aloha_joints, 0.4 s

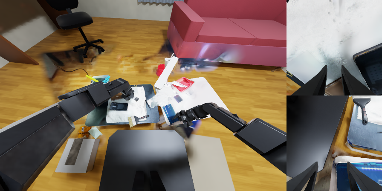R joints -11 45 41 -89 14 69 -10, 335 -206 109, -20 61 -76, 95 30 -1, 53. L joints 44 -17 -70 55 -31 -64 -7, 559 148 53, 7 -4 -100, -83 55 -8, 26. Torso joints 220. Base. Camera 218 26 698, 50 0 -87, 0 -100 0
[0.770, -0.304, -1.220, 0.956, -0.546, -1.114, -0.124, 0.26, -0.197, 0.785, 0.719, -1.558, 0.252, 1.202, -0.171, 0.53, 0.220, 0.000, 0.000, 0.000]

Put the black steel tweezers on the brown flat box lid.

[0.797, -0.209, -1.333, 0.969, -0.600, -1.146, -0.072, 0.27, -0.197, 0.785, 0.719, -1.558, 0.252, 1.202, -0.171, 0.53, 0.220, 0.000, 0.000, 0.000]
